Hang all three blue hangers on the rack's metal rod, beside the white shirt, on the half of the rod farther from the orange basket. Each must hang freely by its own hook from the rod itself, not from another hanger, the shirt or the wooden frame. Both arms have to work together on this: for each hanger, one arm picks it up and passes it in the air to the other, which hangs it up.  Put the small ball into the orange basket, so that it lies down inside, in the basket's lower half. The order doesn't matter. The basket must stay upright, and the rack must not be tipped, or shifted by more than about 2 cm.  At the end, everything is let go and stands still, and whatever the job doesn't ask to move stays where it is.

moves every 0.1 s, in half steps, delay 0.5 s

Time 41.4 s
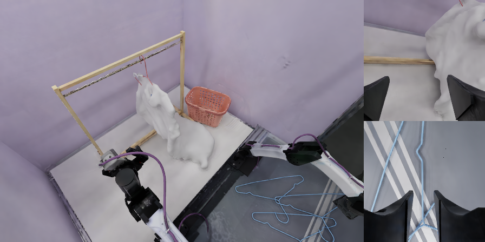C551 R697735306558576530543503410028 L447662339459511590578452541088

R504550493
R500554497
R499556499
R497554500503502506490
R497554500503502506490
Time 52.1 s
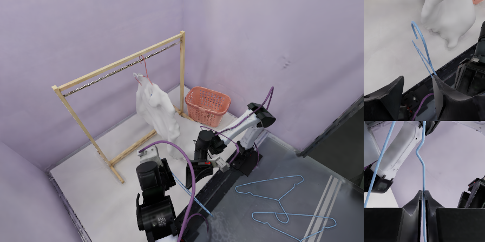C551 R508671303489495401468406508003 L484662316496561579595477523044

R456512512498510510498
R457514510498510510498
R462514509498508507498
R466514508500508506498
R470514506500506503498
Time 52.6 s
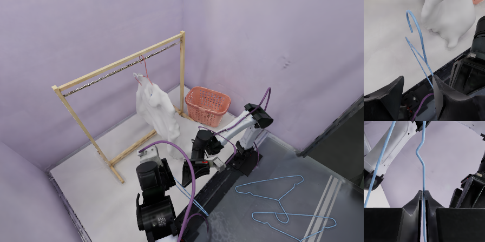C551 R504669304487492401475404511003 L484662316496561579595477523044

R473516507500506503498
R473516507500506503498
R474518505501506501498
R477518505
R486510503
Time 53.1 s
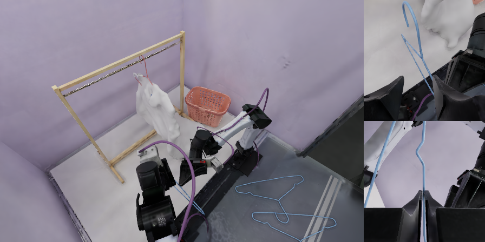C551 R502669305486490401479403513003 L484662316496561579595477523044

R493500501
R496496501
R497498500
hold
hold
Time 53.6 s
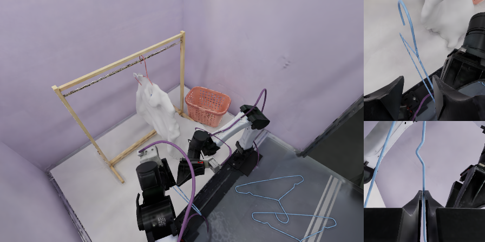C551 R499671305485491402479403512003 L484662316496561579595477523044

hold
hold
hold
hold
L495520518504498496500
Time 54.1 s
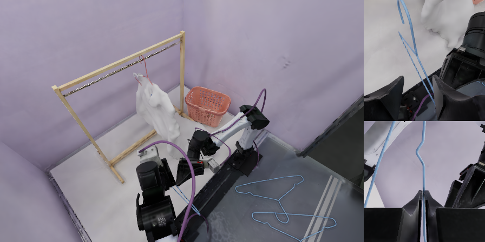C551 R498671306484491402480403512003 L484662316496561579595477523044

L491538537506494492500
L491540534506494492500
L495534538506496492500
L495520538511496495500
L496522540511496495500
L497522531509496495500
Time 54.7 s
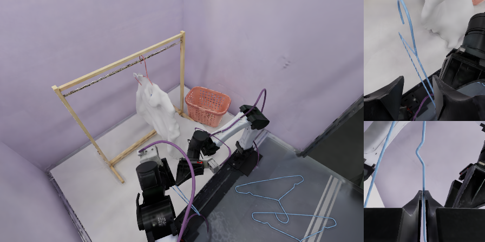C551 R498671306483490402481403513003 L484663317496560580594477523044

L497514528507498496500
L495510524506498497500
L497512523
L498516521
L498516516
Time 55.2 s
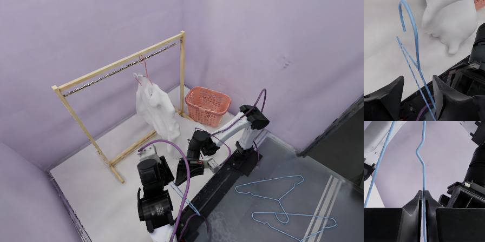C551 R498671306483490402481403513003 L482671324496559580593472525044

L497516514
L497518514
L497520514
L497518511497498500491
L497514508497498500491
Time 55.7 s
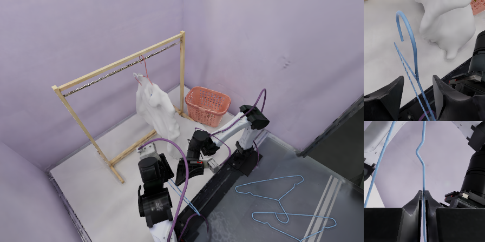C551 R498671306483490402481403513003 L482672328497557582593471524044

L499512504497498500494
L499510501
L497512500
L497512500
L499510499497498497464
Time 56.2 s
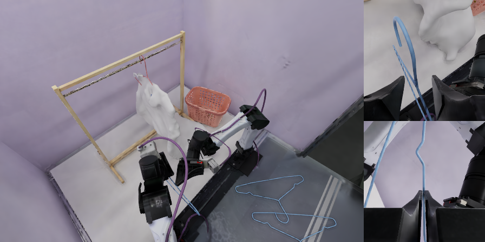C551 R498671306483490402481403513003 L482673331497556583593471523038

L499508499499498499464
L499502499499498499477
L503502500500500497495
L501502499500500497495
L501502499501500499495
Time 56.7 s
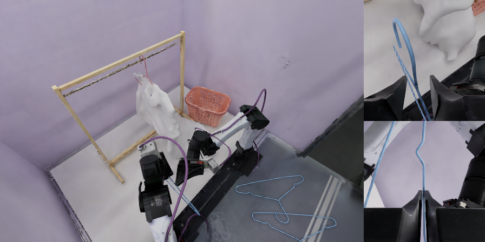C551 R498671306483490402481403513003 L482674331497557582593471524029

hold
L503500500
hold
hold
hold
hold
